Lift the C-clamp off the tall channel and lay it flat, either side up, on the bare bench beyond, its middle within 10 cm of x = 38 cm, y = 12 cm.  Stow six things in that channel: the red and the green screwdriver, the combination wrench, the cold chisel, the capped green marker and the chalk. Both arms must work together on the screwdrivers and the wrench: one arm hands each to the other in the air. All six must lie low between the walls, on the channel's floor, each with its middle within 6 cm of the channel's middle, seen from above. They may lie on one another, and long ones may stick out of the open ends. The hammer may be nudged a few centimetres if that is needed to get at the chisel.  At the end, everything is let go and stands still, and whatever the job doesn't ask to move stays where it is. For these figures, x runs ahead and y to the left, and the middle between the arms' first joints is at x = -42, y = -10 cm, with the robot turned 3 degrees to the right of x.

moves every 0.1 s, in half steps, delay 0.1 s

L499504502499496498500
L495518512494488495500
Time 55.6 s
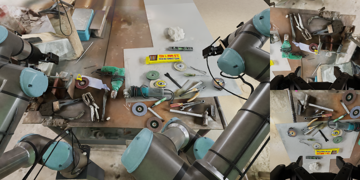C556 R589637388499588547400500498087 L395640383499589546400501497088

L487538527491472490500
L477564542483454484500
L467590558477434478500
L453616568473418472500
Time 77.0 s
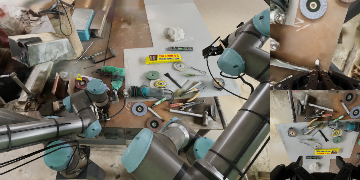C556 R589637388499588547400500498087 L454728356501600500527500404000

L499510498500502500517
L499510498
L499510498
L499510498
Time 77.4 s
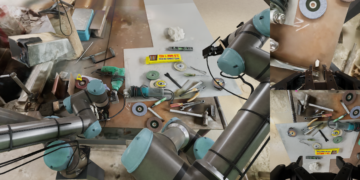C556 R589637388499588547400500498087 L454729356501600500527500404029

L499510496
L499510496501502502500
L499510496
L499510498501504502500
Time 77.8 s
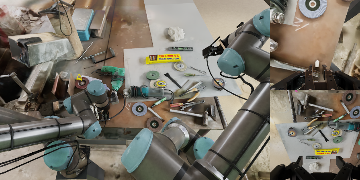C556 R589637388499588547400500498087 L453730355501600500527500404029

L499510498
L499510498
L499508498
L499508498
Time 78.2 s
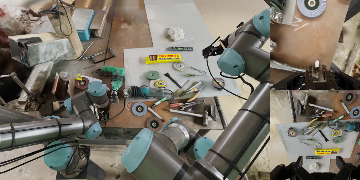C556 R589637388499588547400500498087 L454731355501600500525500403029

L499510498
L499510498498502501500
L499510498
L499510498
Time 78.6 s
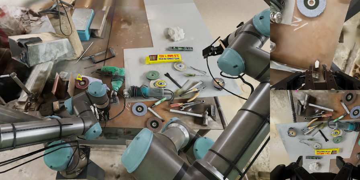C556 R589637388499588547400500498087 L454732355500600500525500403029

L498510499
L498510499500502500500
L498510499
L498510499
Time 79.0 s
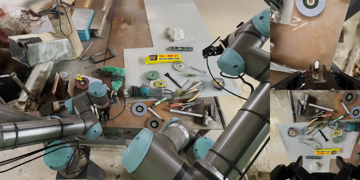C556 R589637388499588547400500498087 L454733355500600500524500403029

L498510499
L499510498500504500500
L499510498
L499510498
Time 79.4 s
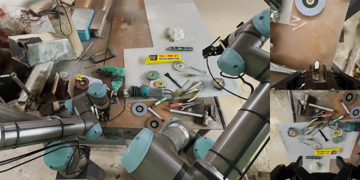C556 R589637388499588547400500498087 L454734355501600500524500403029

L499510498
L499508498
L499508498
L499508498
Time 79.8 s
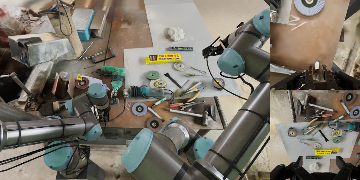C556 R589637388499588547400500498087 L454735355501600500523500403029

L499510498
L499510498
L499510498
L499510498
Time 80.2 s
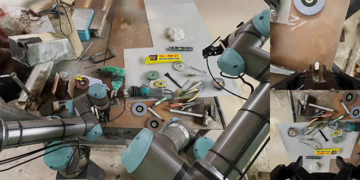C556 R589637388499588547400500498087 L454736355501600500523500403029

L499510498
L499510498
L499510498
L499510498
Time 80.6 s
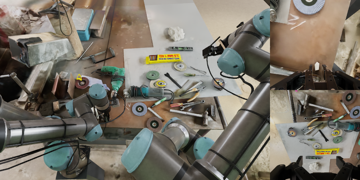C556 R589637388499588547400500498087 L454737355501600500523500403029

L499510498
L499510498
L499510498
L499510498
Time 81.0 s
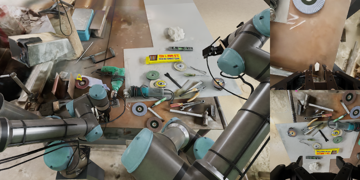C556 R589637388499588547400500498087 L454738355501600500523500403029

L499510498
L499510498
L499510498
L499510498
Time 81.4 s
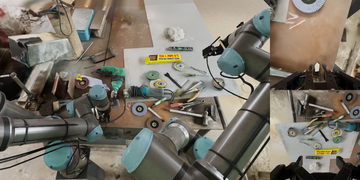C556 R589637388499588547400500498087 L454739355501600500523500403029

L499510498
L498510499
L498508499
L498508499
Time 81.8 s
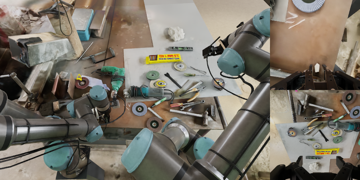C556 R589637388499588547400500498087 L454740355501600500523500403029

L499508498
L499510498
L499510498
L499510498
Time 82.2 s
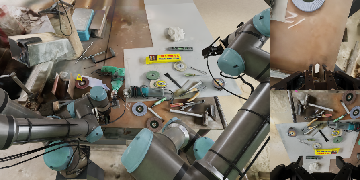C556 R589637388499588547400500498087 L454741355501600500522500403029

L499508498
L499506498
L499506498
L499504498
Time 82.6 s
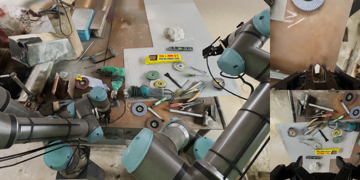C556 R589637388499588547400500498087 L454741355501600500523500403029

L499504498
L499504498
L500504500
hold
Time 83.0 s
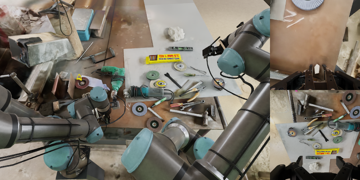C556 R589637388499588547400500498087 L453742355501600500522500403029

L500504500
hold
hold
hold
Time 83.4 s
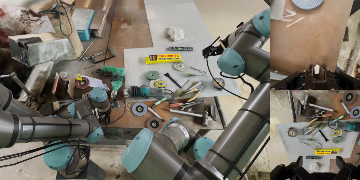C556 R589637388499588547400500498087 L454742355501600500522500403029

hold
hold
hold
L502500501500500500472
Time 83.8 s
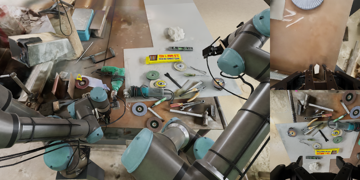C556 R589637388499588547400500498087 L453742354500600500522500403029

L500500500
hold
L500500500500500500514
L500498500500500500511
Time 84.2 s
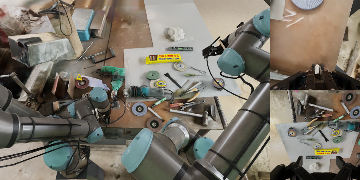C556 R589637388499588547400500498087 L453742355501600500522500403016

L498498501500500500515
L498498501500500500515
L498498501500500500508
hold
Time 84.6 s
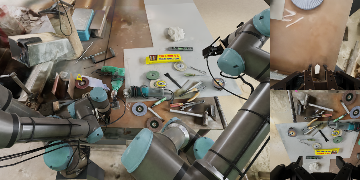C556 R589637388499588547400500498087 L453742354500600500522499403033

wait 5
L502498499
L502496499
L502496499500500500472
L502496499500500500472
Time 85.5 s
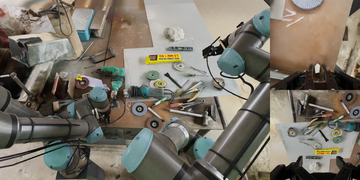C556 R589637388499588547400500498087 L453742354501600500522499403028

L502498501500500500472
hold
L502500499500500500483
L500500500500500500487
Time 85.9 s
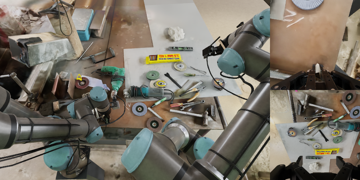C556 R589637388499588547400500498087 L453742354501600500522499403014

L500494500500500500487
L500488500500500500487
L500464500
L500440500
L500420500
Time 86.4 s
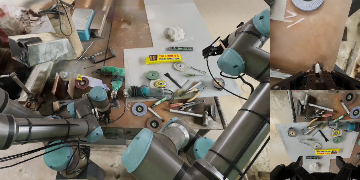C556 R589637388499588547400500498087 L453740354500600500522499403014

L500408500
L500426500
L498448501
L498470501
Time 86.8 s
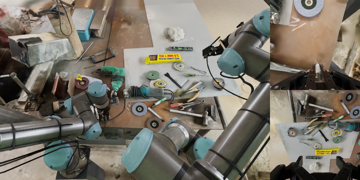C556 R589637388499588547400500498087 L453730355501600500522499403014

L498484501
L498492501
hold
hold
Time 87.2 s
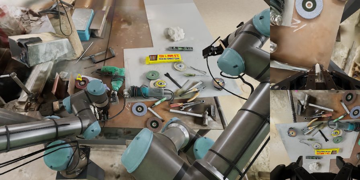C556 R589637388499588547400500498087 L453728354501600500522499403014

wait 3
L499500504
L495496518
L484488540500502500490
L472480569500504500490
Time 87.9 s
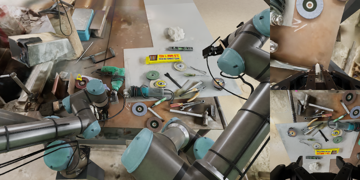C556 R589637388499588547400500498087 L453727355501600500522500403014

L455472596500506500490
L433464621500508500490
L410460643500510500490
L382458659500510500490
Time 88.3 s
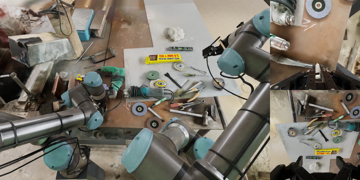C556 R589637388499588547400500498087 L448724366501600500520500402014

L353458670500512500490
L325458672500512500490
L298462665501512502490
L336472623501508502490
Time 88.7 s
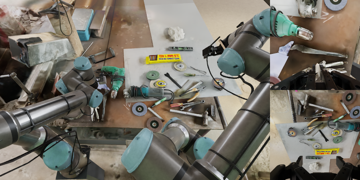C556 R589637388499588547400500498087 L432719386501600500516500401014

L322476610498508501490
L310478599498508501490
L293480591498510501490
L287482578500510500490
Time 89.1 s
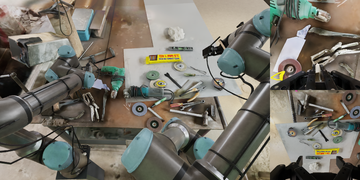C556 R589637388499588547400500498087 L411715400500600500512500401014

L297486561500508500490
L324490545500506500490
L367494528
L413498517
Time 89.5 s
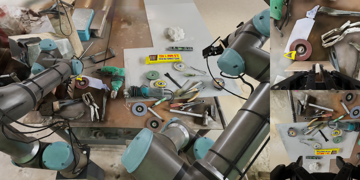C556 R589637388499588547400500498087 L387713409500600500509500400014

L448500509
L474502503
L488502501
L496502501
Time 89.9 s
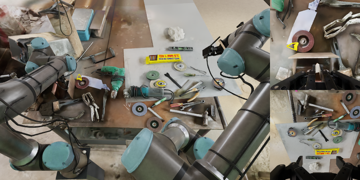C556 R589637388499588547400500498087 L378713410500600500508500400014

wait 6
L500512500
L500524500
L500534500
L499544498
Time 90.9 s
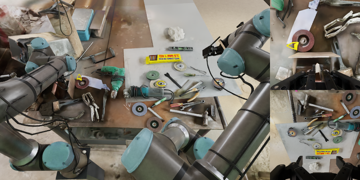C556 R589637388499588547400500498087 L378713411500600500508500400014

L499548498
L499550498
L499550498
L499552498
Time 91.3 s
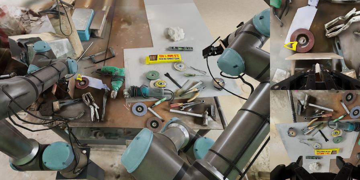C556 R589637388499588547400500498087 L378718411500600500508500400014

L499542498
L499542498
L499544498
L499546498
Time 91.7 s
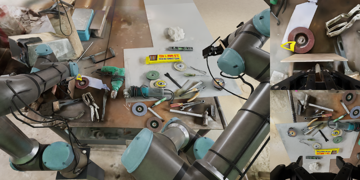C556 R589637388499588547400500498087 L378724411500600500508500400014

L499548498
L499550498
L499550498
L499552498
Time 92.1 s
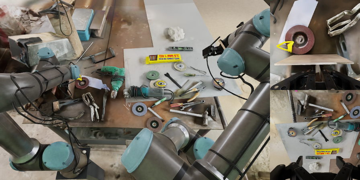C556 R589637388499588547400500498087 L378730411500600500508500400014

L499552498
L501542498
L501538498
L499534498
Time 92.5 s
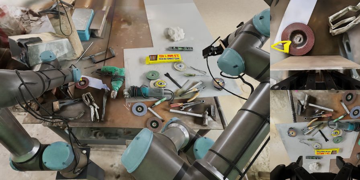C556 R589637388499588547400500498087 L378736411500600500508500400014

L499528498
L499522498
L499516498500502500514
L499512498500502500509
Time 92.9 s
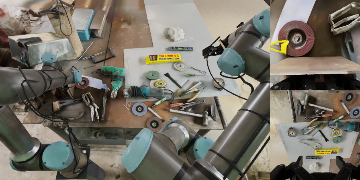C556 R589637388499588547400500498087 L378739411500600500508500400014

L499508498500502500509
L499504498500500500509
L499502498500500500507
hold
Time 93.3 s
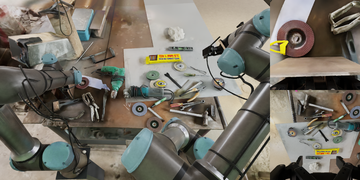C556 R589637388499588547400500498087 L378740411500600500507500400023

L499494498
L499486498
L500448500
L500412500
L501380502
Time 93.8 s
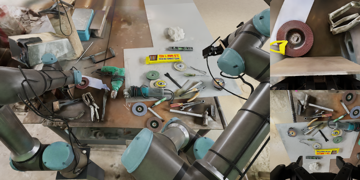C556 R589637388499588547400500498087 L378739410500600499507499400022

L501360502
L501354502500500500506
L501352502500500500506
L501388502500500500506
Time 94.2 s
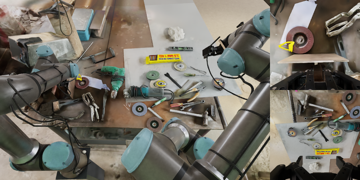C556 R589637388499588547400500498087 L378724410500600499507499400022

L500422500500500500506
L500454500
L500474500
L501484502
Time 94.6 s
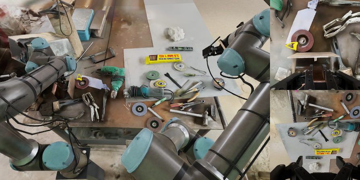C556 R589637388499588547400500498087 L378713410500600499507499400028

L501490502
L501494502
hold
hold
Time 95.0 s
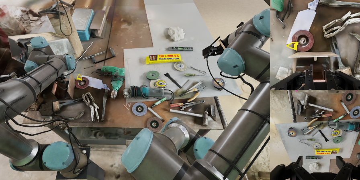C556 R589637388499588547400500498087 L378712410500600499507499400028

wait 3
L507502504502504499500
L527504513504514501500
L557506525507530502500
L597510539511552503500
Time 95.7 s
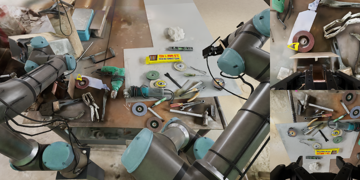C556 R589637388499588547400500498087 L379712411500600500505500400028

L638512552516574504500
L682514560521594507500
L724514560525612507500
L763516553529628508500
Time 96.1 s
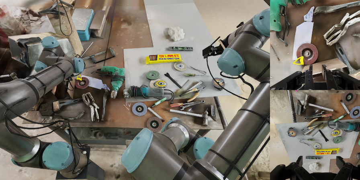C556 R589637388499588547400500498087 L394712417500600507478507403028

L713512536523602508500
L736512523525612507500
L759508504529620508500
L710508498523598508500
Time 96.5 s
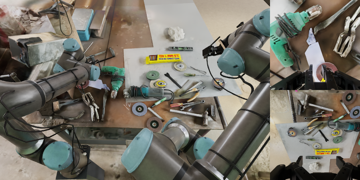C556 R589637388499588547400500498087 L422714423503598518436515425028

L742506480529612508500
L766502456534622509500
L715502459527598507500
L741500434531610508500
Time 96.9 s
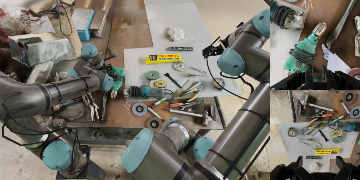C556 R589637388499588547400500498087 L448714422509596525411519458028

L755496409536618508500
L702498421529594506500
L718494397533604507500
L718492376537608506500
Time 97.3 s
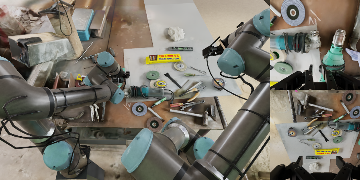C556 R589637388499588547400500498087 L480713413521592532402519510028

L727490355541614505500
L676492380532590503500
L665492373532586503500
L646490372532578501500
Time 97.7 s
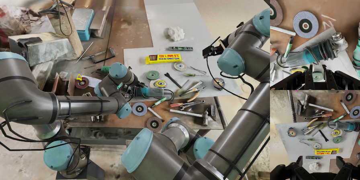C556 R589637388499588547400500498087 L506712399534588534416512553028

L634490374530574502500
L614492384527566500500
L584494409521550500500
L553498439515534500500
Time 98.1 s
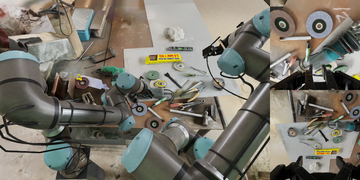C556 R589637388499588547400500498087 L521710386543584533434505575028

L529500464509520502500
L513502482504510501500
L505504490
L501504496
